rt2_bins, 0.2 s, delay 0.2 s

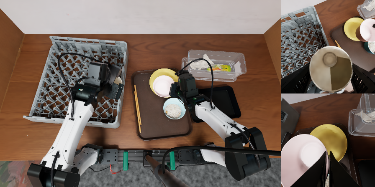R 351 -142 104, 65 17 -74, 5 -98 -19, 6. L 304 158 215, 48 -22 -85, -42 -91 0, 74. Camera 10 45 900, 35 -1 -94, -1 -100 1

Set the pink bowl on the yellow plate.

0 144 120 121 126 130 133 255 128 128 128 128 128 128 85
